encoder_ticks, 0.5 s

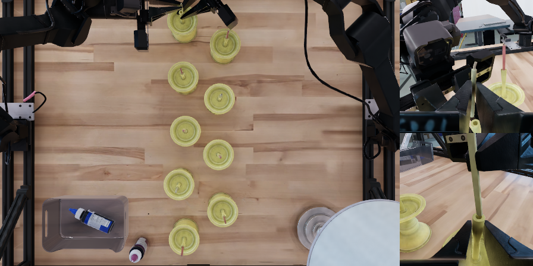R joints -45 147 122 -39 -71 -62, 269 34 110, -56 77 -29, 81 59 -2, 9. L joints 47 111 51 52 45 14, 264 45 166, 2 -99 -11, -99 -1 -15, 3. Camera -7 -5 852, 0 0 -100, 0 -100 0
1538,3717,3435,1599,1245,1347,9,2582,3311,2632,2638,2560,2211,3

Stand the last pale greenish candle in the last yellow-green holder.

1538,3717,3435,1599,1245,1347,3,2585,3318,2615,2663,2564,2207,0
